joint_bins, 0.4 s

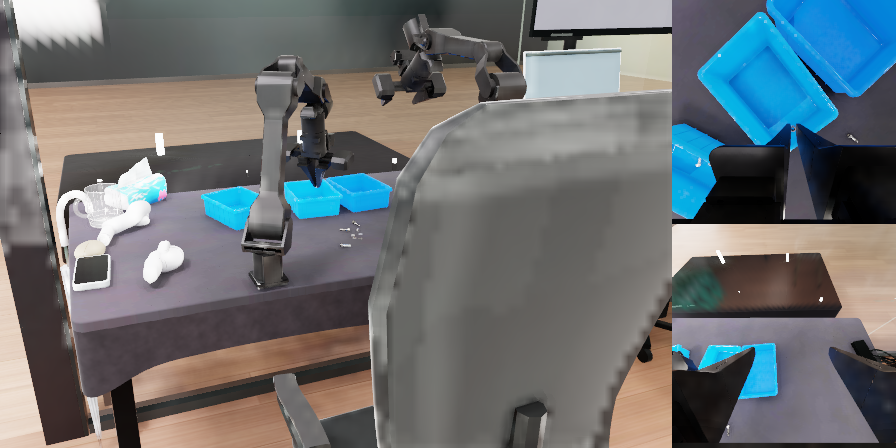R joints 0 70 73 -44 1 1, 354 -235 270, 75 -1 -66, -3 -100 -1, 85. L joints -35 108 85 -55 0 10, 331 4 84, 17 -12 -98, -69 -72 -3, 5. Camera -1027 516 521, 86 -36 -35, -38 -92 0

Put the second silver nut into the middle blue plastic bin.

128 128 128 128 128 128 253 131 153 150 116 128 131 3
